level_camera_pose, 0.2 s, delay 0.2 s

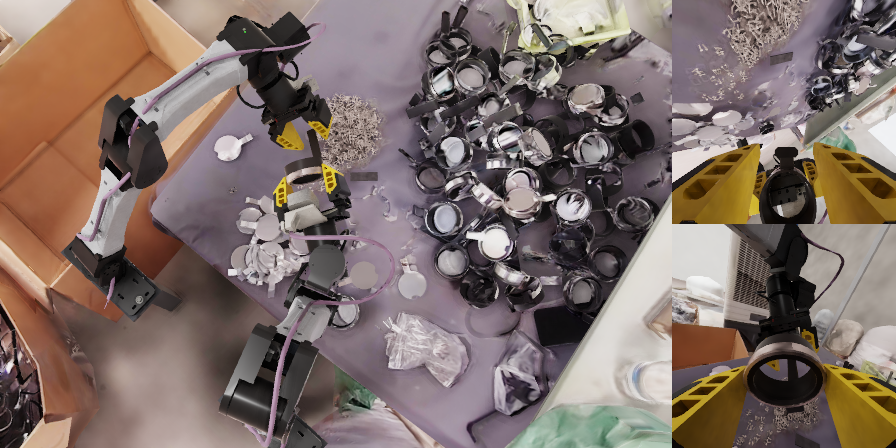R -49 1028 346, -25 -7 97, 91 -35 21, 70. L -42 1066 434, 53 68 -50, 83 -53 16, 52. Camera 1240, 0 97 25, 100 0 0
R488757337475493597591465521070 L490766359553568450583447516052

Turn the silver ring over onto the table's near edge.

R486759330479499598593470520029 L484764363551572454584447510060
